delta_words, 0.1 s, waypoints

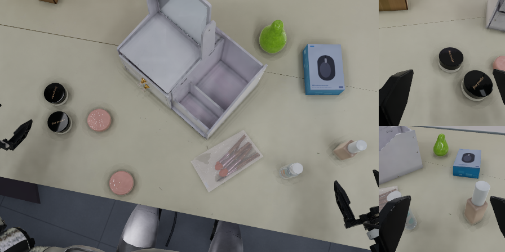R 329 702 50, -26 29 92, 96 7 26, 80. L -382 745 192, 43 42 80, 89 -7 -44, 80. Camera 853, 0 98 22, 100 0 0

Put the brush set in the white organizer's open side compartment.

L right 10 up 1 near 2 close 12
